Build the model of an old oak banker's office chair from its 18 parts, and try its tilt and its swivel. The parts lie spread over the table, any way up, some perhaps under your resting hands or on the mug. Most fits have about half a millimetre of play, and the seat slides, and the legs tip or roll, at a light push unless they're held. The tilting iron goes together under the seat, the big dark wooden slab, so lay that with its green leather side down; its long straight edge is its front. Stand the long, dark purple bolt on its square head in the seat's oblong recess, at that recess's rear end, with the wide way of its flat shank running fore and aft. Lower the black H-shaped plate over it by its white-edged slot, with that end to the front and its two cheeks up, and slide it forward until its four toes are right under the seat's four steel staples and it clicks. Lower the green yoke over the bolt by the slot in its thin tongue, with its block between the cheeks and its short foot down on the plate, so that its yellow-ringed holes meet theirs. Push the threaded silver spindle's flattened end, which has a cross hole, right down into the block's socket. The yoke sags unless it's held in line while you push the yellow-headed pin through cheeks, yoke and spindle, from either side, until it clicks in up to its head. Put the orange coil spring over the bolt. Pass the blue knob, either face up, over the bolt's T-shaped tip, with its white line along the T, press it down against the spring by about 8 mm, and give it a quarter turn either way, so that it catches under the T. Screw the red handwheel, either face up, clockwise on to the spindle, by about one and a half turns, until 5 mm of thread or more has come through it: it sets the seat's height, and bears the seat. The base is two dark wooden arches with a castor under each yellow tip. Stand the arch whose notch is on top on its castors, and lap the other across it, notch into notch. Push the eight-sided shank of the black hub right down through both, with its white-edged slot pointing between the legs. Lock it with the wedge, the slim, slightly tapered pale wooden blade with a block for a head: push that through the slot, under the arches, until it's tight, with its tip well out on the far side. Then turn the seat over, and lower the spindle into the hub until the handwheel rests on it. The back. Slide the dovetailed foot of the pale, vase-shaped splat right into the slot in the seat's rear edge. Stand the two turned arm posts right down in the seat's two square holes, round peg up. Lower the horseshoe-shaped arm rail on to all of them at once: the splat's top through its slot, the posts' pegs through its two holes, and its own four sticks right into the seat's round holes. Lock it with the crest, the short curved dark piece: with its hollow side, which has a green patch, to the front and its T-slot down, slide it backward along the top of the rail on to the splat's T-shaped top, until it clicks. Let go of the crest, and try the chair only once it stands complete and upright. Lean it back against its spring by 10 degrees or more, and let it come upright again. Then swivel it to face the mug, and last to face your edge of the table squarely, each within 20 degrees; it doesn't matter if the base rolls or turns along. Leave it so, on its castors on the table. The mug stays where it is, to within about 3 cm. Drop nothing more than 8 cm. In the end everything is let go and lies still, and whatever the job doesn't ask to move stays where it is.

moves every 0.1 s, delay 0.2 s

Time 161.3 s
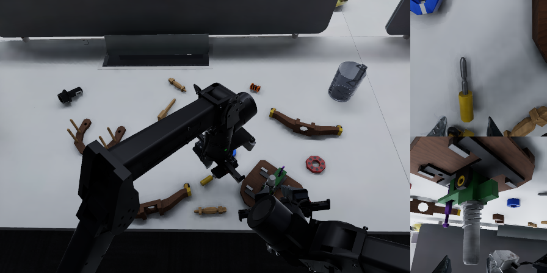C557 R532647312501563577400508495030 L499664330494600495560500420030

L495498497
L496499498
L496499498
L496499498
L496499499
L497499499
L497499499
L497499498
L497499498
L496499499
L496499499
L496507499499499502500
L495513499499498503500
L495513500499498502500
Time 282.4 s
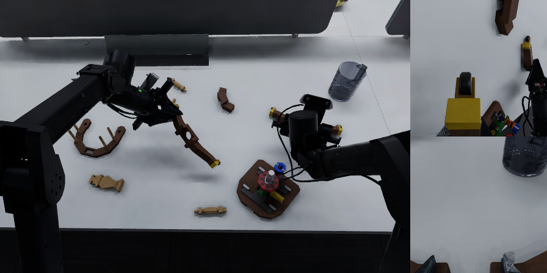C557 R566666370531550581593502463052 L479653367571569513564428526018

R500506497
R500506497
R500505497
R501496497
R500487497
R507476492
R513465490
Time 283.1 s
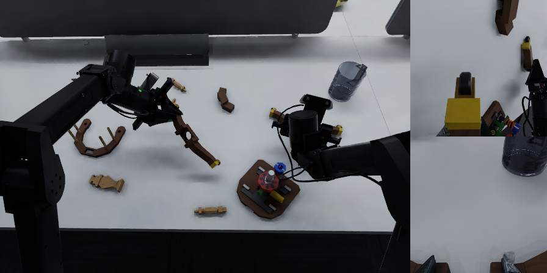C557 R566666370531551580593502463052 L479653367571569513564428526018

R529467476
R543475464499500500490
R551486457497501500490
R551490456
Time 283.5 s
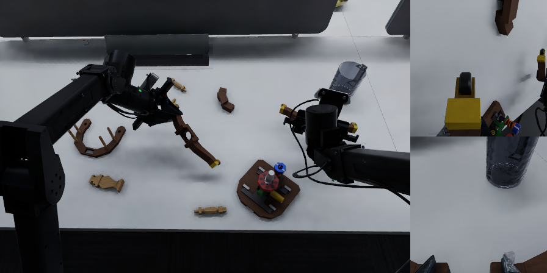C557 R574655363531552580593502462052 L479653367571569513564428526018

R547499458499501500490
R544504462
R533510472
R526511480502499499490
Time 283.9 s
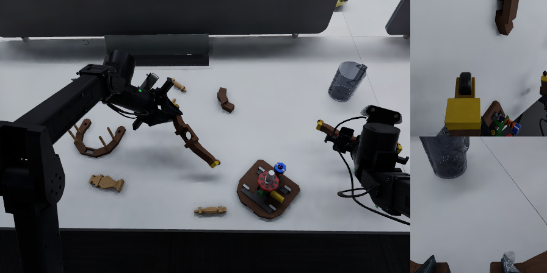C557 R595654346534554577591502459052 L479653367571569513564428526018

R514511490503499499490
R507509497503499498490
R502504502503499499490
R501498504503499499490
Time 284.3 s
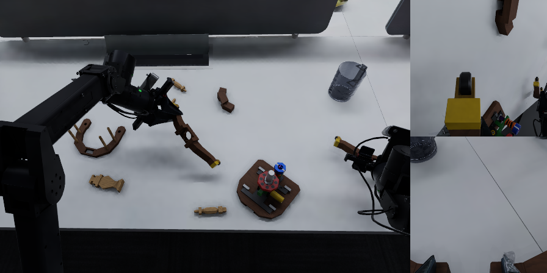C557 R604660338535555576591501458052 L479653367571569513564428526018

R501495504
R500496502
R500497502
R500497502
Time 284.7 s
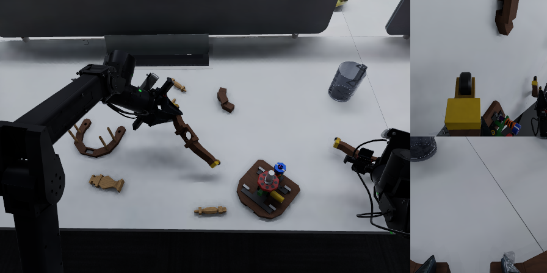C557 R604661338534553577591501458052 L479653367571569513564428526018

R500496502
R500496502
R500497502
R500497502
R500496502
R500496502
R500497502
R500501503
R500505503500499500490
R500506503
R500503502
R500502503
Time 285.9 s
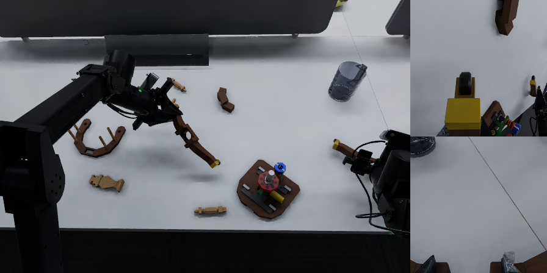C557 R604663338534554577591501459052 L479653367572569513564428526018

R500503503
R500502502501500499490
R500501502
R500501502
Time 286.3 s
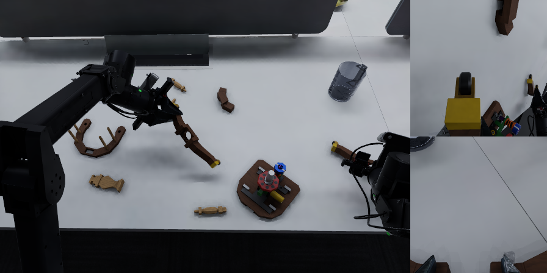C557 R604665338534555576591501459052 L479653367572569513564428526018

R501501502
hold
hold
hold
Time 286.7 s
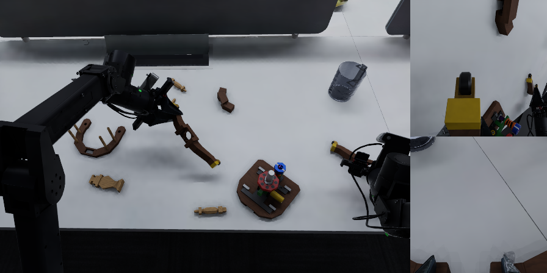C557 R604666339534554577591501459052 L479653367572569513564428526018

hold
R500490500 L499505495493495501490
R500481500 L498510490485490503490
R499467501500500504490 L497514486472480508490
R498458501500500508490 L495517483463472512490
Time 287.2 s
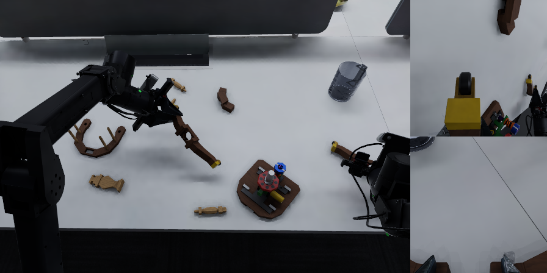C557 R604664339534554577591501459052 L479654366571569512564429531018

R488448501499502520490 L494519483459466515490
R479443500498503530490 L492522482457464518490
R465445500494508542490 L492521483463468518490
R455451499490511550490 L492519482469472516490
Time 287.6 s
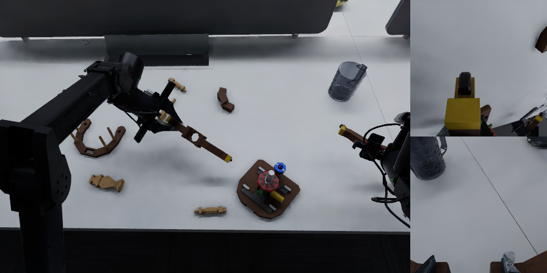C557 R603646340529557577589513457052 L478657360560580502553458574018

R445463498483517553490 L492517484478479513490
R439473498477521553490 L493515487484485511490
R432484497471526548490 L495511492491492507490
R429489497467530543490 L496508495495497505490
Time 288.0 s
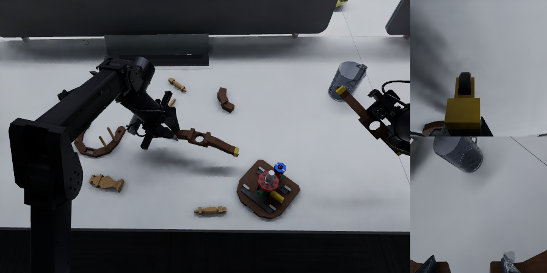C557 R587626343502576565563550440052 L477662355548587491530494595018

R426497497465532534490 L496505498498499503490
R427503498465533527490 L496505498498499503490
R428510498468531518490 L496505498498500503490
R430514499470529512490 L496505498498500503490
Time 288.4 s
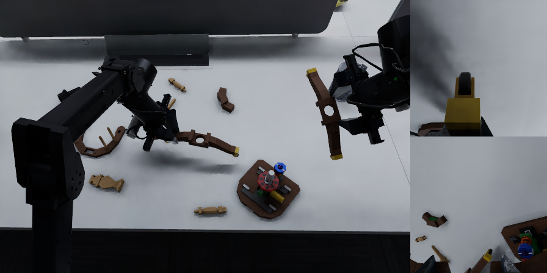C557 R560622345480591535514538409052 L477663354546588489525499597018

R431518499476523507490 L496506498499500503490
R434522499481519504490 L496506498
R436524501489512502490 L496506498
R437526503494507501490 L497504499
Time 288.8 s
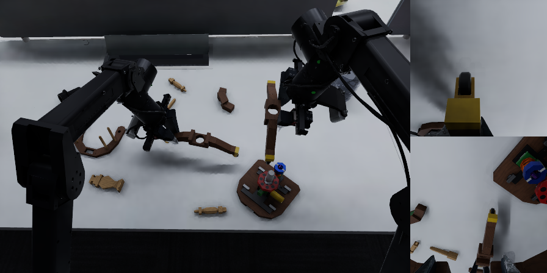C557 R533628346475596511483507402052 L477663354546588489525499597018

R441526505498504501490 L497504499
R445525506 L498503498
R456521505 L498503498
R464518504 L498503498
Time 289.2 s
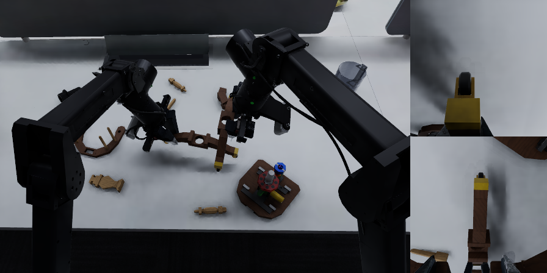C557 R508639347475597506477500403052 L476663354545588489525500597018

R475511502 L498503498
R483507501 L497503499
R492502499 L497503499
R498499498 L498503498
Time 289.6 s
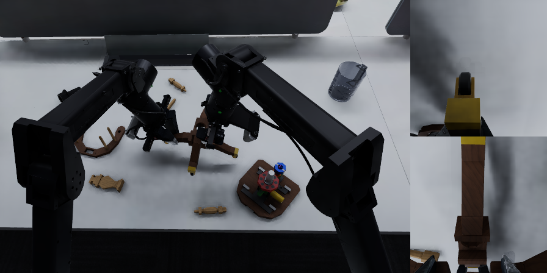C557 R495647348475597506476500403052 L477663354545588489525500597018

R501497497 L498503499
R501497497 L498503499
R501497497 L498503498
R501497497 L498503498
R501497497 L498503499
R501497497 L498503499
R501497497 L498503498
R501497497 L498503499
R501497497 L498503499
R501497497 L498503498
R501497497 L497503499
R501497497 L497506498
R501497497 L497509498
R501497497 L498510498
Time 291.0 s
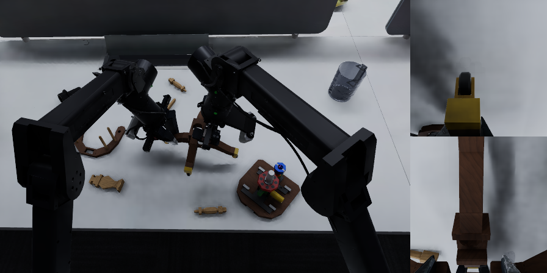C557 R494648349475597506475500403052 L476664354545588488525500597018

R501497497 L498510500499499501490
R500497497 L498511499
R500497498 L498509499
R500497499 L498506499
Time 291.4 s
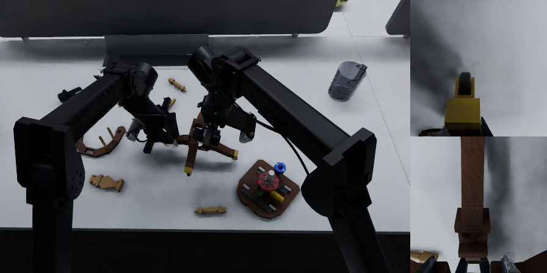C557 R494648348475597506475499403052 L476666353545588488525500597018

R500498499 L498504499
L498505498
L499504499
L499504499
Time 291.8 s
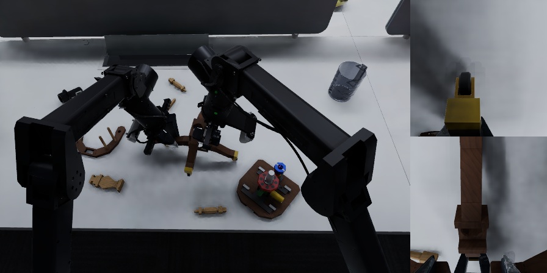C557 R494648348475597506475499403052 L476667353545588489525500597018

L498503499
L498504499
L498504499
L498504499
L498503499
L499503498
L499503499
L499502499
L498502499
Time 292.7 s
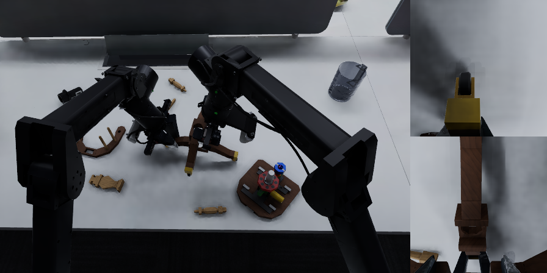C557 R494647348475597506475499403052 L476667353545588488525500597018

L498502499
L499502499
L499502499
L498502499
L498502499
L499502499
L499502499
R500504500 L499504499
R500508500499500499490 L499506499
R500511500 L498505499
R499513500500501498490 L498504499
R499511500 L499504499
R499508502 L499504499
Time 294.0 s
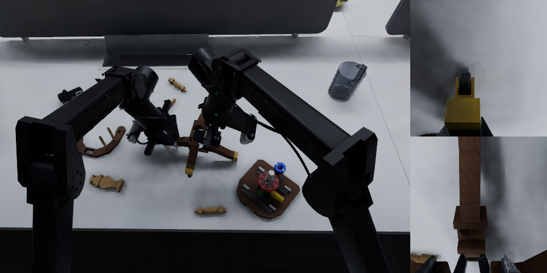C557 R495649348476597505475499403052 L476668353545589488525500597018

R500508502 L498503499
R500509501 L498503499
R500508502500501499490 L499503499
R500508502 L499503498
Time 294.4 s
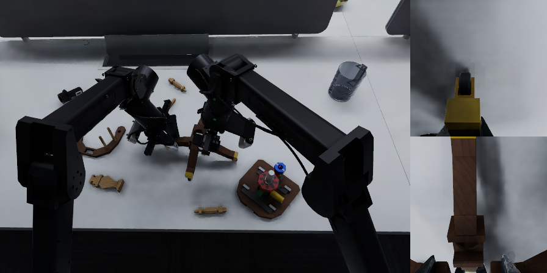C557 R494653347477597505474498403052 L476668353545588488525500597018

R500507501 L498503499
R500507501 L498503499
R500504501 L498503499
R500503501 L499503499
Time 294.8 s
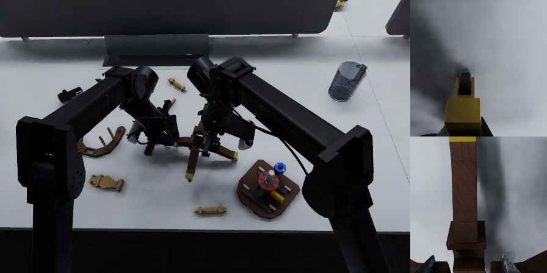C557 R494654347477597505473499404052 L476668353545589488525500597018

R500503501 L499503499
R500503501 L498503499
R500503501 L498503499
R500502501 L499503499
R500502501 L499502499
R500502500 L498502499
R500503500 L498503499
R500503500 L499503499
R500503500 L499502499
R500503500 L499502499
R501503501 L498503499
R501504501501501499490 L498503499
R501504501 L499502499
R500502501 L499503499
L499503499
L498502499
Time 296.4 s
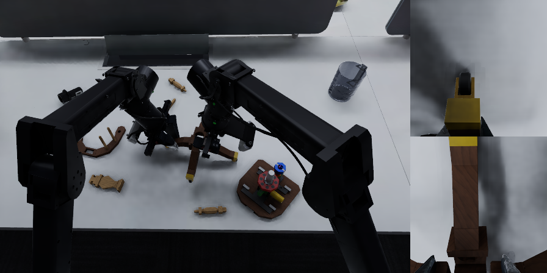C557 R495656348478597505473499404052 L476668353545589488525500597018

L498502499
L498503499
L499502499
L499502499
L499503499
L499502499
L498503499
L498503499
L499503499
R500503500 L499502499
R500506500 L498502499
R501508500 L498503499
R501509500 L499502499
R501509500 L499502499
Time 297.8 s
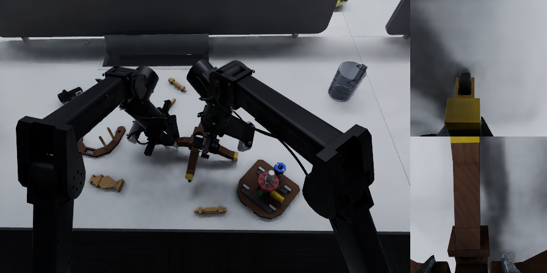C557 R494656348478597506473500404052 L476668353545589488525500597018

R501509500 L498502499
R501508500 L498502499
R501508501 L499503499
R501507501 L499502499
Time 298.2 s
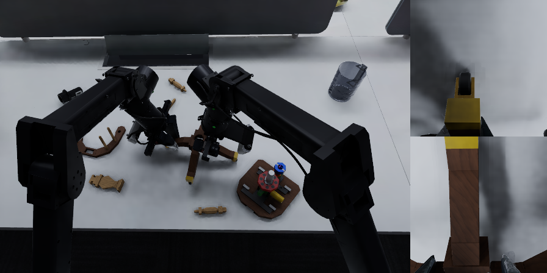C557 R494659348478597506473500404052 L476668353545589488525500597018

R501507500 L499502499
R501509500 L498502499
R501509500 L498502499
R501506500 L499502499
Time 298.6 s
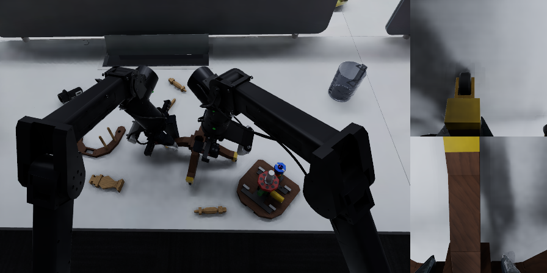C557 R494661348478597507472501404052 L476668353545589488525500597018

R501505500 L499502499
R501505499 L499502499
R501505500 L499503499
R501504500 L499502499
R501504500 L499502499
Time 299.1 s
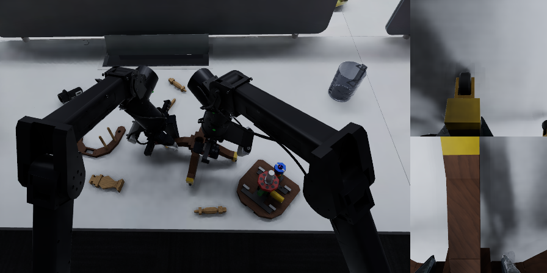C557 R494662348478597507472501404052 L476668353545589488525500597018

R501504499 L499502499
R501504499 L499502499
R501504500 L499502499
R501503500 L499502499
R501503499 L499502499
R501503499 L499502499
R501504499 L499502499
R501503500 L499502500
R501504500 L499502500
R501505499 L499502500
R501505499 L499502500
R501505500 L499502500
R501504500 L499502500
R501504499 L499502500
R501504499
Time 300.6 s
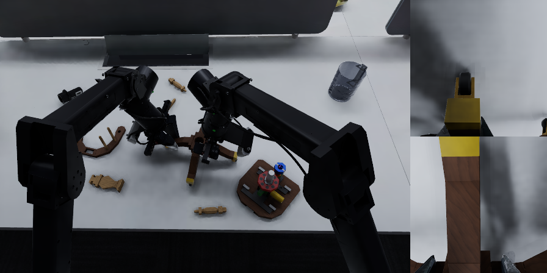C557 R494662348478597507472501404052 L476668353545588488524501597018

R501504500
R501503500
R501503499
R501503499
R501503499
R501504499
R501503499
R501503500
R501503500498500500514 L499500500500500500516
R501503499498500500514 L499500500500500500516
R501504499499500500512 L500500499500500500513
R501506498 L502496500
R501505499 L502494501
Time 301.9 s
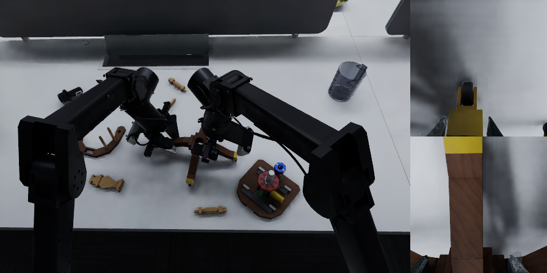C557 R494662349478597507472501404063 L475670353543589487524502597031

R501503499 L503494501
R501504499 L503494501
R505498497 L498486502
R509493496 L494478503
R514487495 L490471501502500498517
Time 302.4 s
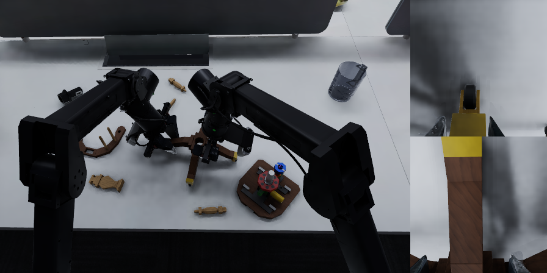C557 R495662348478597507472501404064 L475670353543589487524503597032

R516485495 L488469499502501498517
R514489494 L482467484502501498510
R510492494 L476468471501501497500
R505498495 L465467461
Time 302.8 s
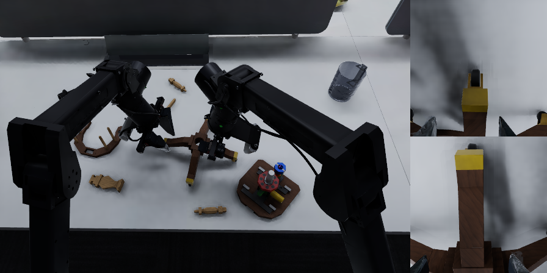C557 R499657348478597508472501404064 L471663352543590487523503597048

R503501496 L458468458502501497500
R502503497 L452469458502501497500
R502502498 L448472461502502498500
R502502498 L442478469504500498500
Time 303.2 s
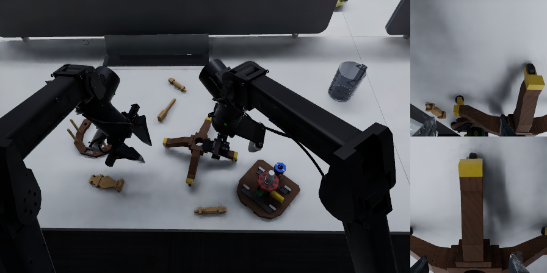C557 R500655347478597508472501404064 L456653337543589487523503597049

R501502498 L437483475506498498500
R501502498 L434489492512492499500
R501502498 L434494505518486500500
R501502498 L438500526524481501500
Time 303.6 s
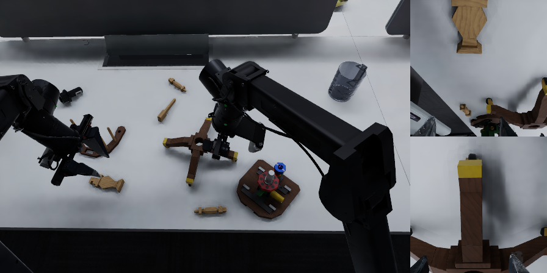C557 R500655347478597507472501404064 L433647326544589493517499598049

R502502498 L443503541527478502500
R501502498 L453506556528477502500
R501502499 L459505564528477503500
R501502499 L465505570526478503500
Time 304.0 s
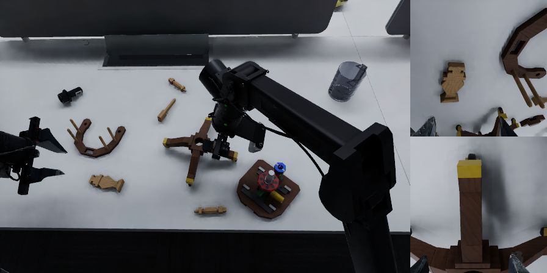C557 R500655347478597507472501404064 L409650333537589525492476597049

R501501499 L468506573524479503500
R501501499 L472506574522481503500
R501501499 L475504575520483504500
R501502499 L480501572517486504500
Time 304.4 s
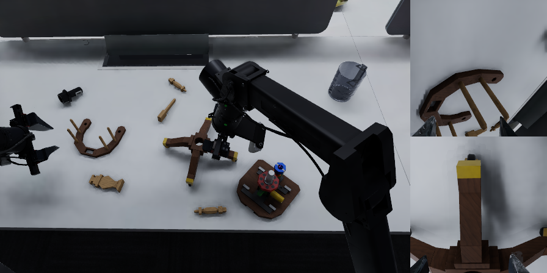C557 R500655347478597507472501404064 L395657357520580556469451582049

R501502499 L483497569516489504500
L487495557513492503500
L491495548510495502500
L493492535507497501500
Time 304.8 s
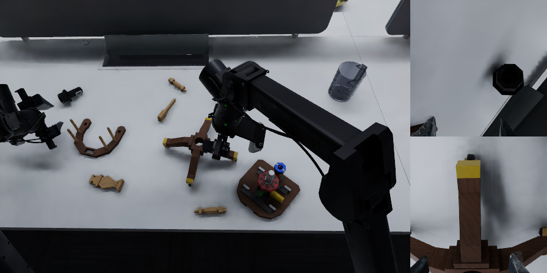C557 R500655347478597507472500404064 L387663381505572569459438567049

L495491527506499501500
L498489516505500501500
L500489509504501501500
L501488506504501501500
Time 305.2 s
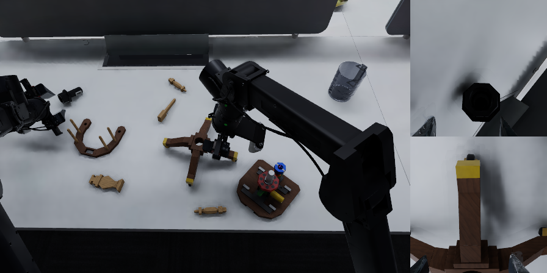C557 R500655347478597507472500404064 L384665392501569573456435562049

L501488506504501501500
L501488505504501501500
L501488505504502500500
L501488505504502500500
